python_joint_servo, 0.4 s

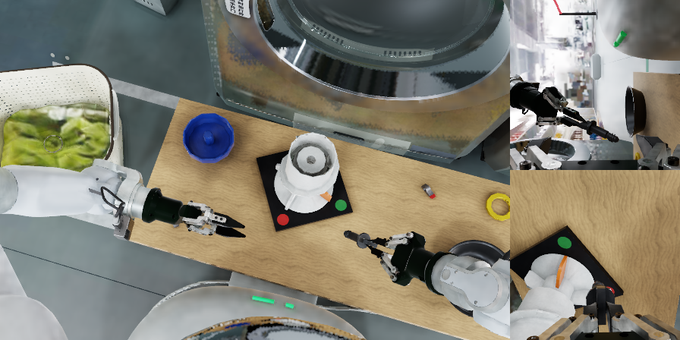R joints 45 23 -120 123 -141 9 4, 337 -140 301, 28 53 -80, -96 12 -26, 8. L joints 7 -39 93 -69 64 -20 -75, 300 102 286, -1 -100 0, 0 0 -100, 84. Camera 105 22 1264, 31 8 -95, 26 -97 0
right.servo_j([0.790, 0.396, -2.098, 2.140, -2.466, 0.159, 0.072])
right.gripper.move(0.008)
left.servo_j([0.120, -0.677, 1.617, -1.208, 1.117, -0.350, -1.308])
left.gripper.move(0.084)

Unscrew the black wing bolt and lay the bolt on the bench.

right.servo_j([0.649, 0.335, -2.127, 2.051, -2.426, -0.011, -0.005])
right.gripper.move(0.000)
left.gripper.move(0.085)
